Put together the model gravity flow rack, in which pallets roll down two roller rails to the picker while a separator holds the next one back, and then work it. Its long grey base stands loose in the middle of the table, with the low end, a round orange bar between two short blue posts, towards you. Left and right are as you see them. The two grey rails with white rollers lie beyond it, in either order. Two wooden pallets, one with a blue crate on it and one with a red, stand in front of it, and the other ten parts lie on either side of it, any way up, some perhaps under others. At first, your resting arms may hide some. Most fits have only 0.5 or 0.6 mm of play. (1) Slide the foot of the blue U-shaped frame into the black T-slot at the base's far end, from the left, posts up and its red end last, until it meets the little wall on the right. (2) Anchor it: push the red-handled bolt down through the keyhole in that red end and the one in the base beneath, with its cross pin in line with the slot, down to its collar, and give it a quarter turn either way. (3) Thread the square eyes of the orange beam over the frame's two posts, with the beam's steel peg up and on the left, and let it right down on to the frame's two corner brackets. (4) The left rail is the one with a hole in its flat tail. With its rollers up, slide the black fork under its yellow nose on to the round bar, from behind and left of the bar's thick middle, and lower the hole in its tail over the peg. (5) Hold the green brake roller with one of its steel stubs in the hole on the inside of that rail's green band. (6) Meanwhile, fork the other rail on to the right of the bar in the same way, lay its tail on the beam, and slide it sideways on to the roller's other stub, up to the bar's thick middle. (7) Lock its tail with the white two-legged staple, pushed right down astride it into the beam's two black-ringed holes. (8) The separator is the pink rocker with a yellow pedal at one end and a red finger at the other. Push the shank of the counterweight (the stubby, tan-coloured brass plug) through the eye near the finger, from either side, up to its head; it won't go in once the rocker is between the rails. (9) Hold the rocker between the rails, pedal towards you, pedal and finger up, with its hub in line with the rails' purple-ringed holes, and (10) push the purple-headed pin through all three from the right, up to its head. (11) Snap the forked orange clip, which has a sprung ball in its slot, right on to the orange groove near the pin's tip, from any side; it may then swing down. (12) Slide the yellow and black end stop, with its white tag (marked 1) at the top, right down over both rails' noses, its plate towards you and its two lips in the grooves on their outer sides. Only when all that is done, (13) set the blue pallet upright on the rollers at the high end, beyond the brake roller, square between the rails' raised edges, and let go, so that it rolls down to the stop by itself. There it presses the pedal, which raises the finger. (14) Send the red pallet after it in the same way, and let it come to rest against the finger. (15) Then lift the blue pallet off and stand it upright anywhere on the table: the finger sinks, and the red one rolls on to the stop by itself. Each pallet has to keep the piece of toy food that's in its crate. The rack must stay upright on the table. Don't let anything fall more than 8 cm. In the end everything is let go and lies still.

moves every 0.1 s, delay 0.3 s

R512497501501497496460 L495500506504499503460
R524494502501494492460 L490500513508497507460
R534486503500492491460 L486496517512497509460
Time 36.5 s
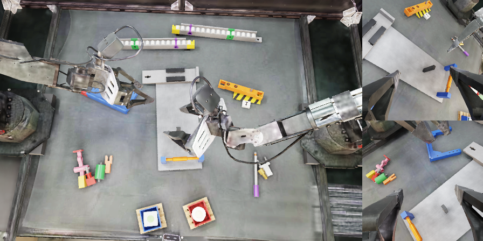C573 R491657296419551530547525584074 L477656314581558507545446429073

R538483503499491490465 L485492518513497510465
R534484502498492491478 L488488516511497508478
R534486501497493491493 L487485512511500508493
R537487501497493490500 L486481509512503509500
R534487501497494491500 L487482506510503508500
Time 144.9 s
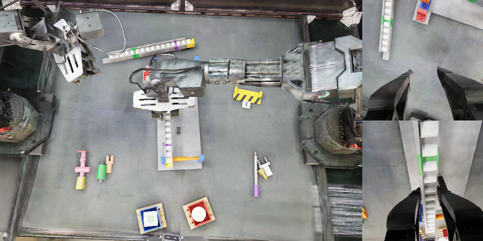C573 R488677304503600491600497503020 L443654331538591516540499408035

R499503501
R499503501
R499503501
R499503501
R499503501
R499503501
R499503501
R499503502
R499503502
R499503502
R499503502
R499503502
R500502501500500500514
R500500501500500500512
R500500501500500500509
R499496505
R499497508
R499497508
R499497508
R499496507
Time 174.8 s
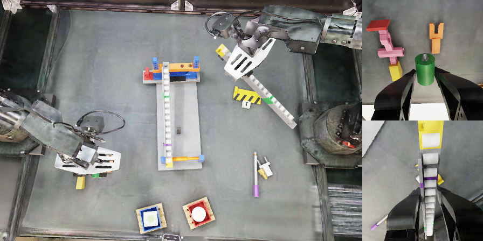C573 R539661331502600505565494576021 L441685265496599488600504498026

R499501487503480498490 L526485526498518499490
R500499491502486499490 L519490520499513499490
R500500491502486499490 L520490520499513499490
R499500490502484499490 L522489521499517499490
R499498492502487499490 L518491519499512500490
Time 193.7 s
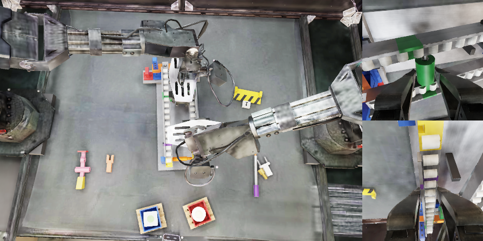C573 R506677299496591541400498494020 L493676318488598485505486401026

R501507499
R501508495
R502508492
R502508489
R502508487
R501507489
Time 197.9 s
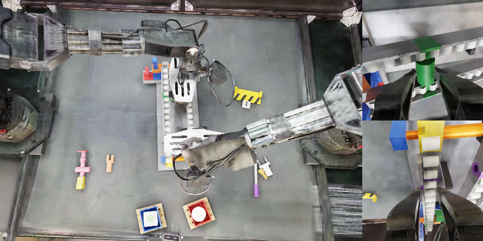C573 R504678294496590543400498496020 L493676318488598485505486401026

R496500502
R496500502
R496500502
R496500502
R496500502
R496500502
R496500502
R496500502
R497500502
R496500502
R496500502
R496500502 L500500500500500500514
R496500502 L500501500500500500510
R496500502 L500501500500500500508
R496500502
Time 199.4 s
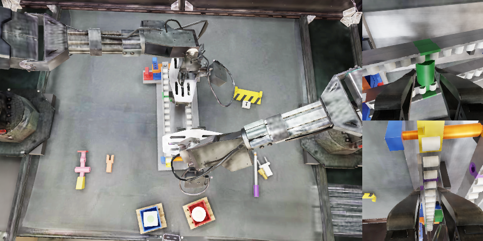C573 R503678294497590543400498496020 L493676318488598485505486401026

R496500502
R496501502
R496500502
R496500502
R496500502 L501492501
R496500502 L502485503
R496500502 L504474504
R496500502 L506466505
R496500502 L507464504
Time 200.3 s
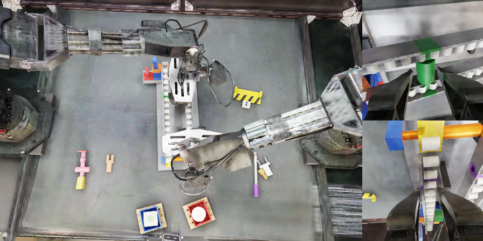C573 R503678294497590543400498496020 L492675318487598485505486401035

R496500502 L507465505
R496500502 L505476503
R496500502 L503487502
R496500502 L503494500
R496500501 L503495500
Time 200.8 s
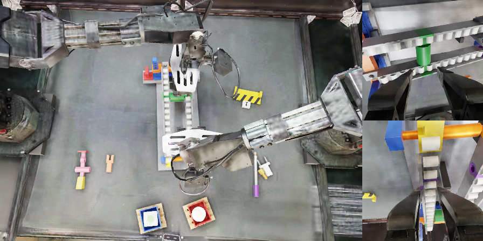C573 R503678294497590543400498496020 L494663320487598485504486401035

R496500502 L503495500
R496500502 L503496501
R496500502 L502497500
R496500502 L501498500
R496500502
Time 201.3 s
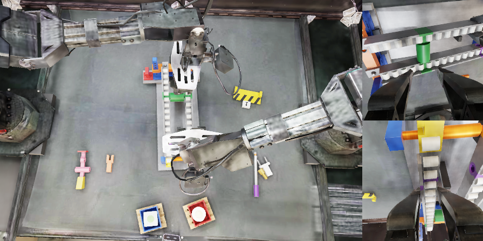C573 R503678294497590543400498496020 L494662320487598485504486401035

R496500502
R496500502
R496500502
R496500502
R496500502
R498500501500500501514
R499500501500500500512
R499500500500500500509
hold
R499499501
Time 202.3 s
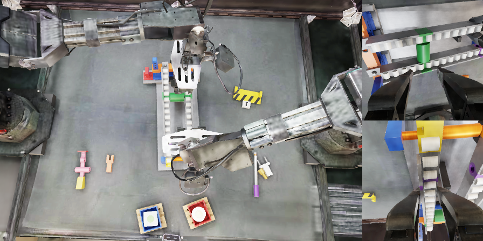C573 R503679294497590543400498496026 L495661320488598485505486401035

R499498501
R499498501
hold
R500493501
R500486499
R500480498
R500475497
R500471496
R499470495
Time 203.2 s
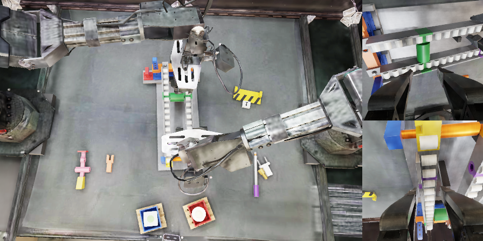C573 R503677295498590544400499497031 L495661320488598485505486401035

R500478496
R499486497
R499490498
R499492498
R499492498
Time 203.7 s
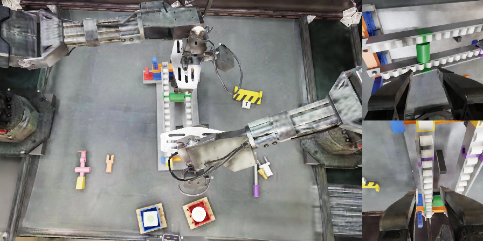C573 R503670294499590544400500497031 L495661320488598485505486401035

R499492498
R500494498
R500497499
hold
hold
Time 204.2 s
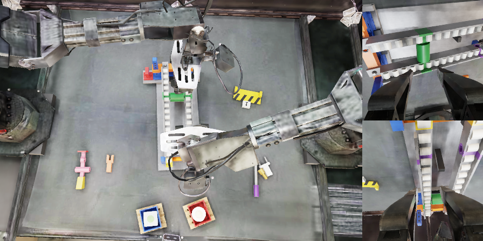C573 R503668293497590544400499497031 L495661320488598485505486401035

hold
R514498495496497499510
R529497491492495498510
R526499493493496498506
R529506492492496497500
R536512491491494496500
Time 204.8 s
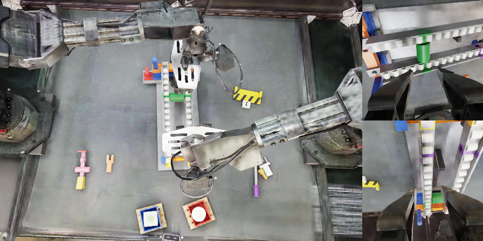C573 R505666292496591541400498494037 L495661320488598485505486401035

R541513489490493496500
R531512491493495497500
R531515491493496496500
R536519490491495495500
R540520489490494495500
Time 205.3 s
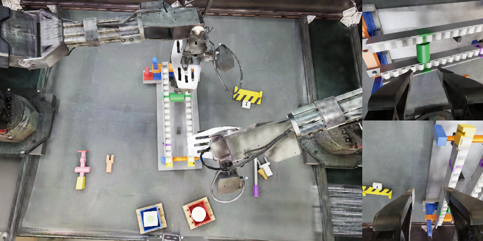C573 R517666288494596529401498486040 L495661320488598485505486401035

R531517492493496496500
R531518492493496495500
R536521491491495495500
R541523489490494494500
R531518492493496495500
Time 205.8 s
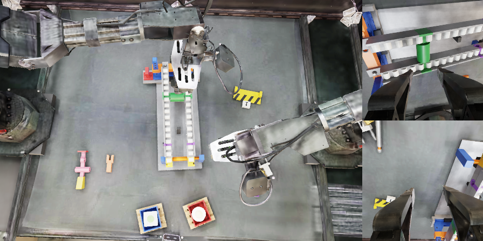C573 R531670282495599514403498478040 L495661320488598485505486401035

R532519493493497495500
R533520492493496495500
R533519492493496495500
R530518493494497495500
R523515496496498495500
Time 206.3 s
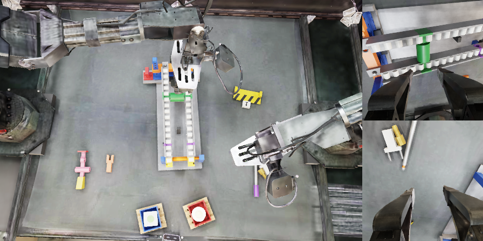C573 R544675278497600501405497469040 L495661320488598485505486401035

R520514497497498495500
R519514497497499495500
R518513498498499495500
R516513498498499495500
R516513499498500495500
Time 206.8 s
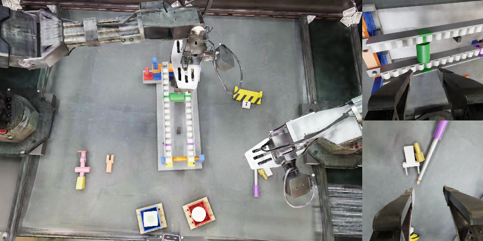C573 R552678275499600492407496464040 L495661320488598485505486401035

R515512499498500496500
R515512499499500496500
R514512500499500495500
R512511500500500495500
R509509501500500495500
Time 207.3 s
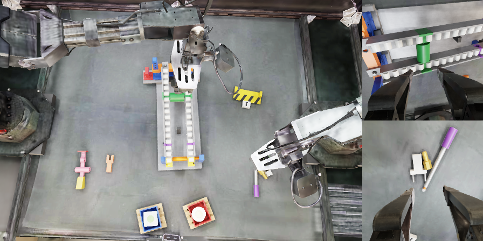C573 R556680273500599488408495462040 L495661320488598485505486401035

R508509502501501496500
R508509502501501496500
R508509502501501496500
R506508502501501496500
R504505501
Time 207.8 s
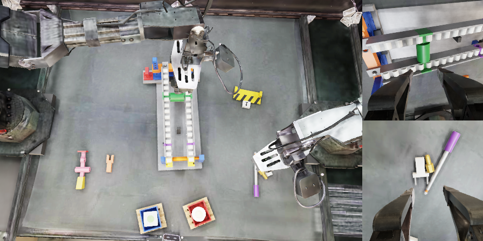C573 R557680273500599487408495461040 L495661320488598485505486401035

R502503500
R502502501
hold
hold
hold
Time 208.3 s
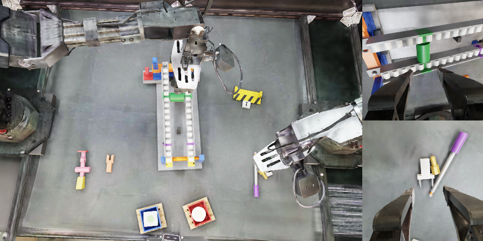C573 R559682273503599488408498461040 L495661320488598485505486401035

hold
R499509500501500498500
R499517500501500496500
R498517500501500496500
R499515500
R499513500
R499511500
R500507500501499500500
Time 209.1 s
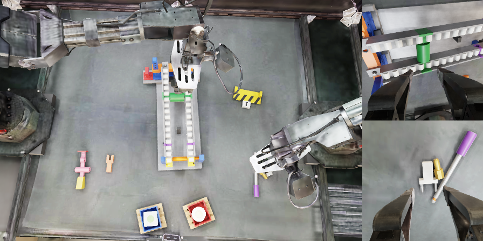C573 R559687273508599489408504462040 L495661320488598485505486401035

R500506500
R501507500
R501508499
R500509499
R501507498
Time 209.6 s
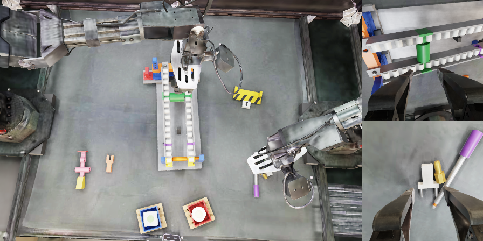C573 R559691273509599490407504462040 L495661320488598485505486401035

R502505499
R503505500
R504505500
R504505500
R504505500
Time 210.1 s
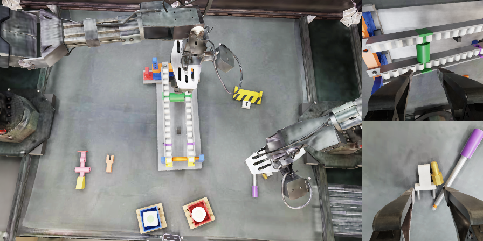C573 R558692273507599489407502463040 L495661320488598485505486401035

R504505500
R504505500
R504505500
R504505500
R504505500
R504505500
R504505500
R504505500
R504505500500498499460
R504505500500498499460
R503505500500498499474
R505503501501497498489
R506503502501498498500
R506503502501498498500
R505503502501498498500
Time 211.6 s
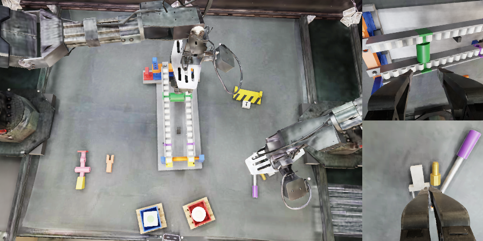C573 R557692272506599488407501463000 L495661320488598485505486401035

R505503502501498498500
R505503502
R506503502501498498500
R506503502501498498500
R505494502
R506485502501498498500
R504478502
R499473500
R495480499
R494488498
